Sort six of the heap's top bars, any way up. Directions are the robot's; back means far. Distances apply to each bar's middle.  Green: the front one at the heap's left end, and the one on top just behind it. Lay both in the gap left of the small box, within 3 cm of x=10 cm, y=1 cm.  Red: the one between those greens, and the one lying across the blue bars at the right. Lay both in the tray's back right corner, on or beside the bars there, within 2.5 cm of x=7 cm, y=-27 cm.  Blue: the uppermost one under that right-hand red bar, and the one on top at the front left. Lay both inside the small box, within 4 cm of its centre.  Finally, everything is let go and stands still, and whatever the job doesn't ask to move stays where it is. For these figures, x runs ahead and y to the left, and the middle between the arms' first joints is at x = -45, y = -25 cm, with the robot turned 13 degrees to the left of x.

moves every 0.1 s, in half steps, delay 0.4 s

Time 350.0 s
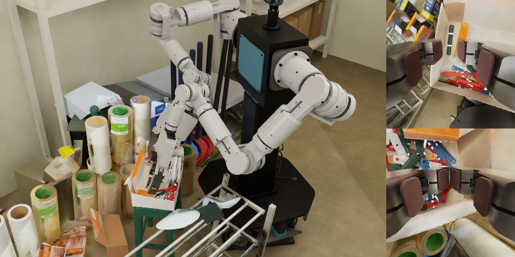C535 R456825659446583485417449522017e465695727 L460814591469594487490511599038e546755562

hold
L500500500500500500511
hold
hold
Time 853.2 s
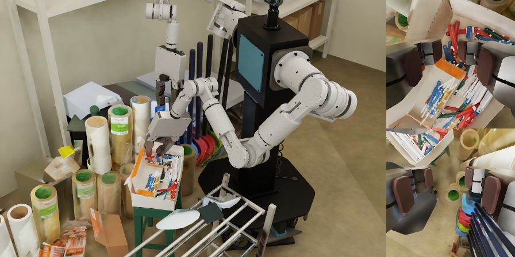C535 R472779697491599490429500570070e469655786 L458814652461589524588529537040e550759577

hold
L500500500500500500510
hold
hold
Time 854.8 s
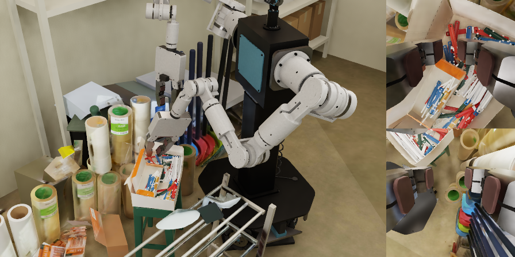C535 R472779697491599490429500570070e469655786 L458814652461589524588529537033e550759577

L500500500500500500510
hold
hold
L500500500500500500510
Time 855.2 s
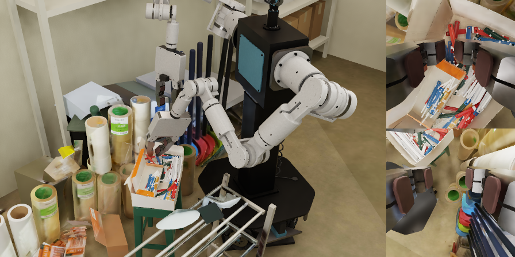C535 R472779697491599490429500570071e469655786 L458814652461589524588529537034e550759577

hold
hold
L500500500500500500510
hold
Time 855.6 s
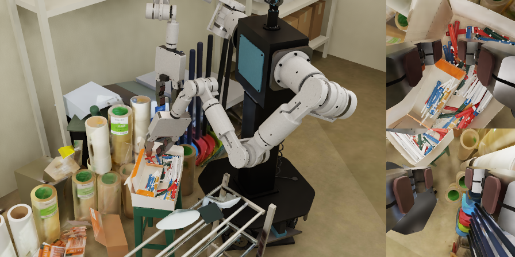C535 R472779697491599490429500570070e469655786 L458814652461589524588529537040e550759577

hold
L500500500500500500510
hold
hold
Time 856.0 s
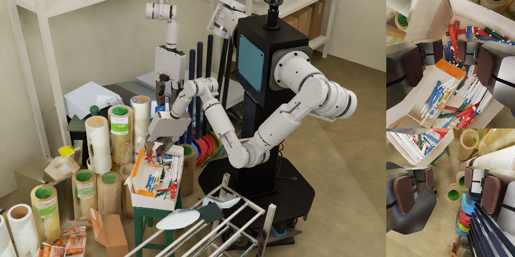C535 R472779697491599490429500570070e469655786 L458814652461589524588529537033e550759577

L500500500500500500510
hold
hold
L500500500500500500511
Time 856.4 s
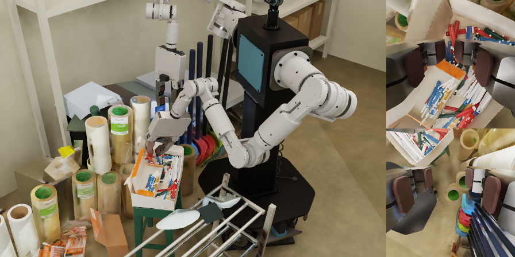C535 R472779697491599490429500570071e469655786 L458814652461589524588529537034e550759577

hold
hold
L500500500500500500509
hold
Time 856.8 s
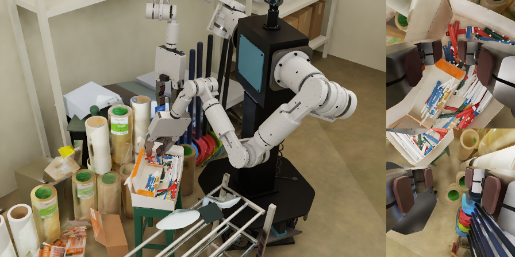C535 R472779697491599490429500570070e469655786 L458814652461589524588529537040e550759577

hold
L500500500500500500510
hold
hold
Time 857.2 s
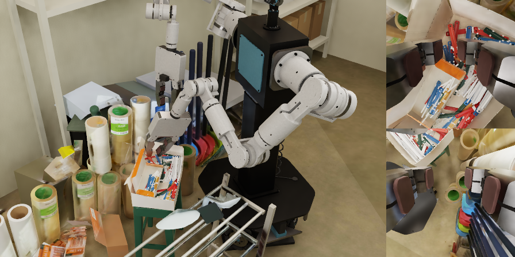C535 R472779697491599490429500570070e469655786 L458814652461589524588529537033e550759577

L500500500500500500510
hold
hold
L500500500500500500510
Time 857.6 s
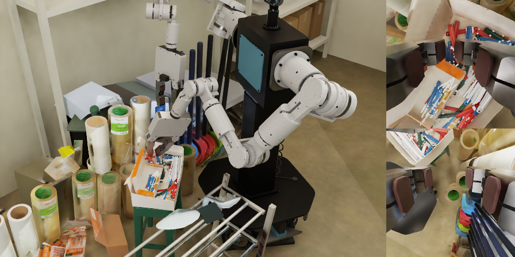C535 R472779697491599490429500570071e469655786 L458814652461589524588529537034e550759577

hold
hold
L500500500500500500511
hold
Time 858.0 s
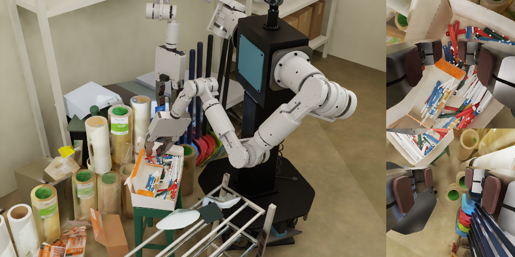C535 R472779697491599490429500570070e469655786 L458814652461589524588529537040e550759577

hold
L500500500500500500509
hold
hold
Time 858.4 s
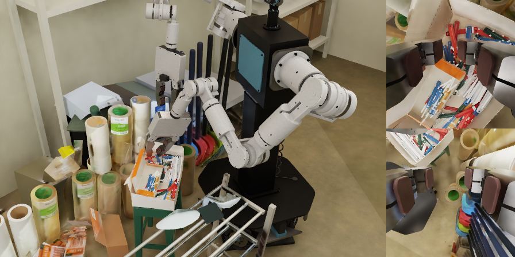C535 R472779697491599490429500570070e469655786 L458814652461589524588529537034e550759577

L513478488500500500529
L528458476500498500518
L532452471501488496505
L533454469503478492500
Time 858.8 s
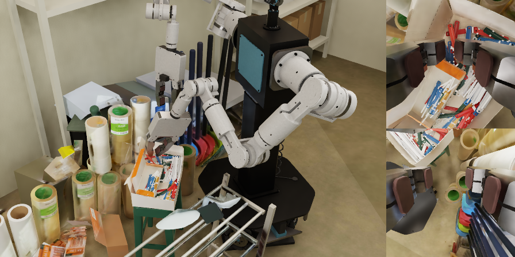C535 R472779697491599490429500570071e469655786 L458814652461589524588529537034e550759577

L525470477506462489500
L520486486507448488500
L519494490506444483506e486480539
L519496490506444483500e470466512
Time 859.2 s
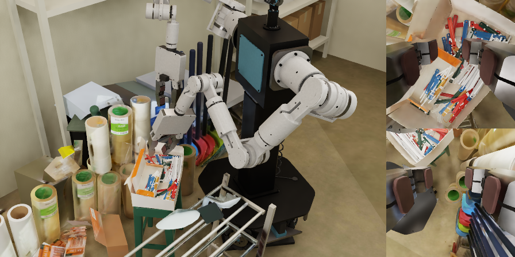C535 R472779697491599490429500570070e469655786 L464808647462590522587526543055e550759577

L514494486506444485500
L514496484506444485508
L513494483506444485500
L513494483506444483500
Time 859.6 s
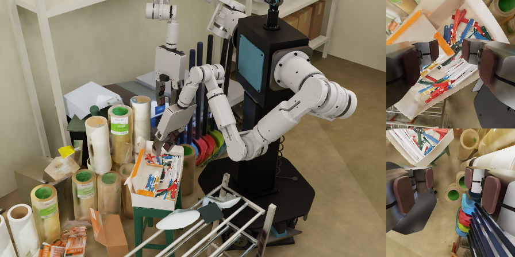C535 R472779697491599490429500570070e469655786 L469804643466593513565514575053e548756584

L513494481506442483500
L512494479506442485506
L511496481506444485500
L513496481506444483500
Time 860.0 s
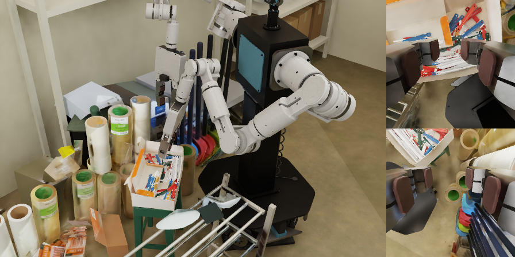C535 R472779697491599490429500570071e469655786 L472804640475597505528503596052e540747583

L517498483506442483508
L519500483506442483500
L521504484506444483500
L520504486508444484500
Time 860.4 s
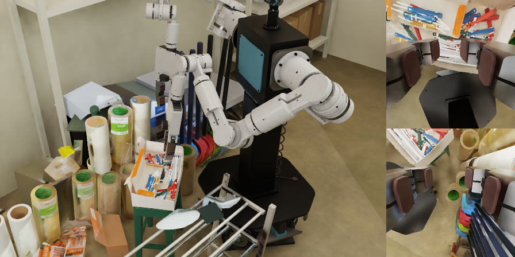C535 R472779697491599490429500570070e469655786 L476804636486599501485497599054e535738581

L522504487508442484505
L524506487508442484500e501502475
L524506487508444484500e499502463
L522506480506444483508
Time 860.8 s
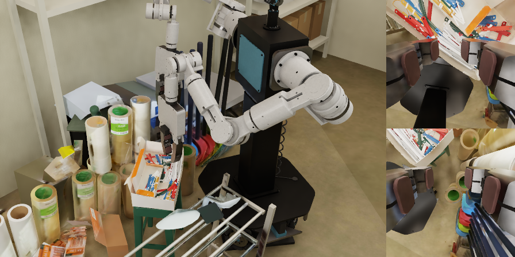C535 R472779697491599490429500570070e469655786 L480804633498600503443497582056e533734579

L520506486506450485500
L519506490507458488500e506510460
L514504492505468491500e502498449
L507504488502478494506
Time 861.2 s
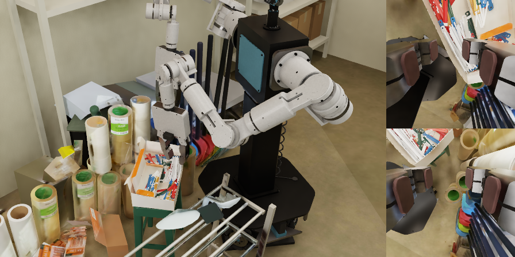C535 R472779697491599490429500570071e469655786 L486805630509599511413502550058e533736574

L502502494501490496500
Le499496491
L500500500500500500507
hold
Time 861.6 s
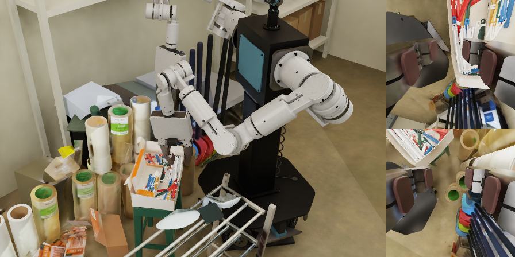C535 R472779697491599490429500570070e469655786 L490807628513598518403509523057e534738568

hold
hold
L500498500500500500506
hold
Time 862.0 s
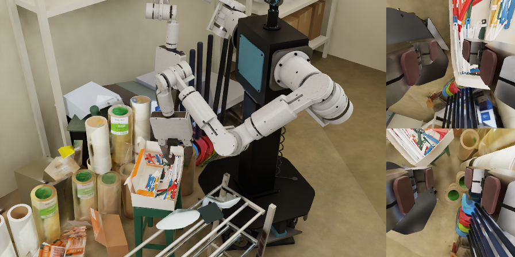C535 R472779697491599490429500570070e469655786 L490806628514597519403509521055e535737566

hold
L500500500500500500508
hold
hold
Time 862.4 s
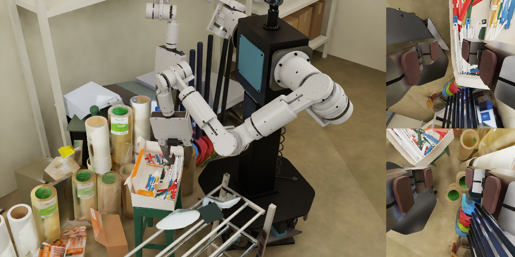C535 R472779697491599490429500570071e469655786 L490806628514597519403509521052e534737566

hold
L500500500500500500505
hold
hold
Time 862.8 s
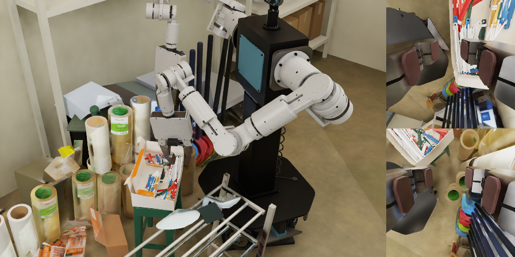C535 R472779697491599490429500570070e469655786 L490806628514597519403509521053e534737566

L500500500500500500508
hold
hold
hold
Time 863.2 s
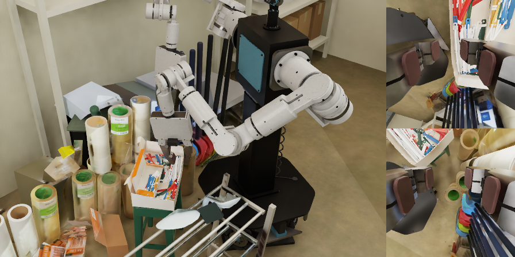C535 R472779697491599490429500570070e469655786 L490806628514597519403509521054e534737566

L500500500500500500507
hold
hold
L500500500500500500507
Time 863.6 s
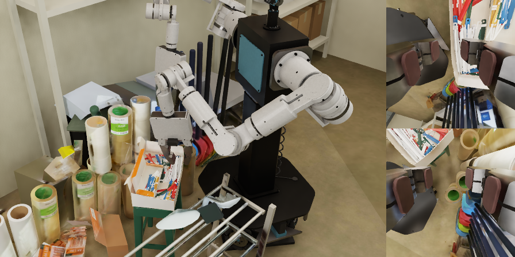C535 R472779697491599490429500570071e469655786 L490806628514597519403509521055e534737566

hold
hold
hold
L500500500500500500507
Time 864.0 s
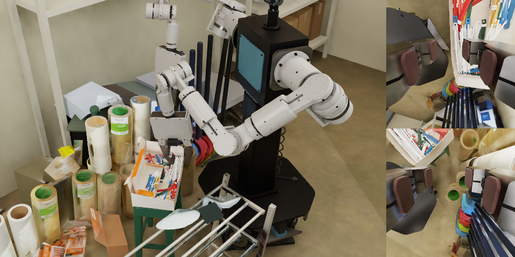C535 R472779697491599490429500570070e469655786 L490806628514597519403509521058e534737566

hold
hold
L500500500500500500507
hold
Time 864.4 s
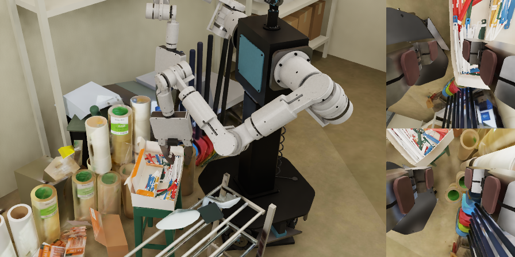C535 R472779697491599490429500570070e469655786 L490806628514597519403509521058e534737566

hold
hold
L500500500500500500506
hold
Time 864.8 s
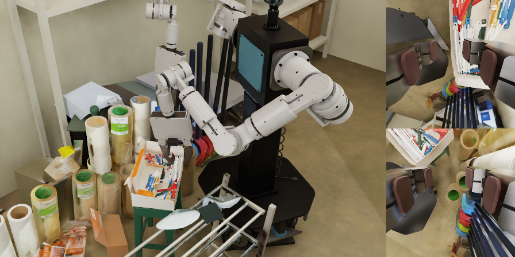C535 R472779697491599490429500570071e469655786 L490806628514597519403509521056e534737566

hold
L500500500500500500508
hold
hold
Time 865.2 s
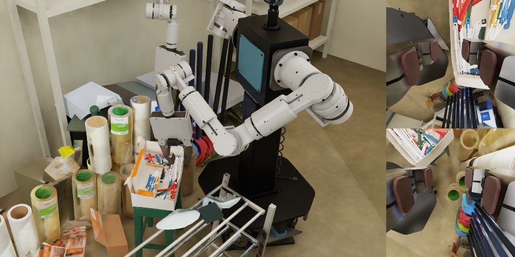C535 R472779697491599490429500570070e469655786 L490806628514597519403509521053e534737566

hold
L500500500500500500505
hold
hold
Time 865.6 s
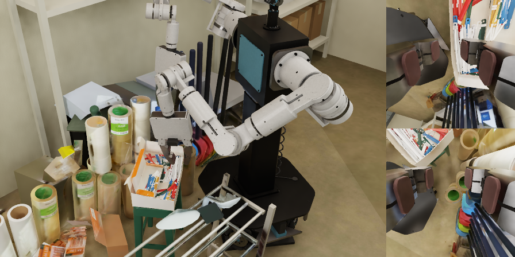C535 R472779697491599490429500570070e469655786 L490806628514597519403509521053e534737566

L500500500500500500508
hold
hold
hold
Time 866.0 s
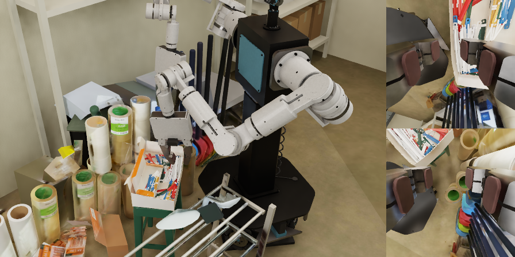C535 R472779697491599490429500570071e469655786 L490806628514597519403509521054e534737566

L500500500500500500505
hold
hold
L500500500500500500508
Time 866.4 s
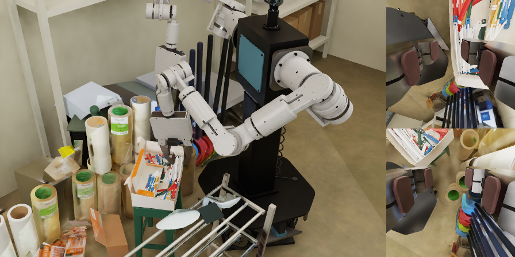C535 R472779697491599490429500570070e469655786 L490806628514597519403509521056e534737566

hold
hold
hold
L500500500500500500506
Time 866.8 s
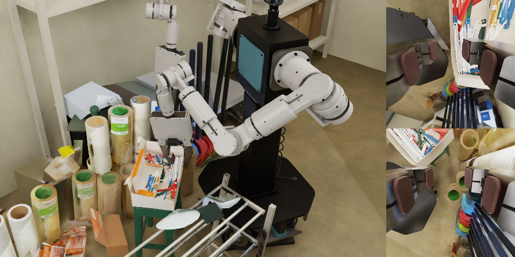C535 R472779697491599490429500570070e469655786 L490806628514597519403509521058e534737566

hold
hold
L500500500500500500508
hold
